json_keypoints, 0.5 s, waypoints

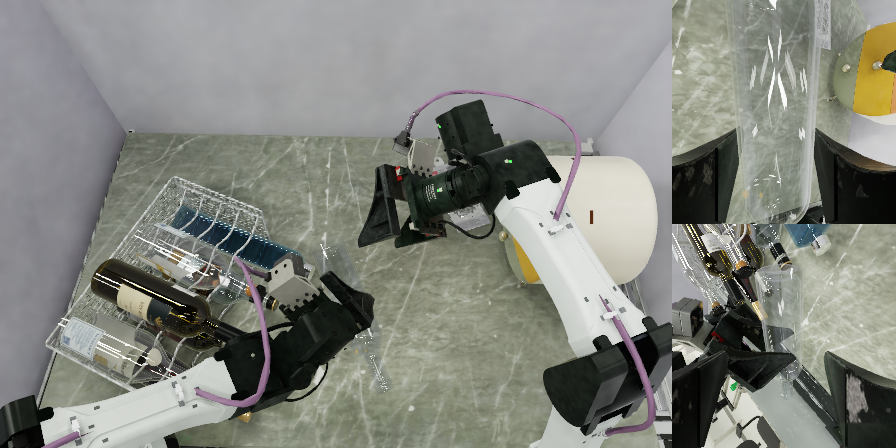R 328 -35 265, 6 75 -66, 35 -63 -69, 87. L 251 8 172, 81 -28 -52, 20 -69 69, 61. Camera -14 12 900, 50 3 -87, 4 -100 -2
{"right": {"points": [321.4, -125.1, 344.3, 309.7, -1.3, 301.9, 346.7, -69.0, 228.3]}, "left": {"points": [153.8, 41.4, 235.0, 258.9, -20.4, 200.4, 242.3, 36.0, 144.5]}}

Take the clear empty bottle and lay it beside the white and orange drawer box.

{"right": {"points": [316.9, -122.6, 350.7, 300.0, 1.7, 311.8, 339.1, -62.4, 236.1]}, "left": {"points": [153.4, 38.6, 267.6, 257.9, -14.6, 235.0, 252.3, 9.9, 202.7]}}
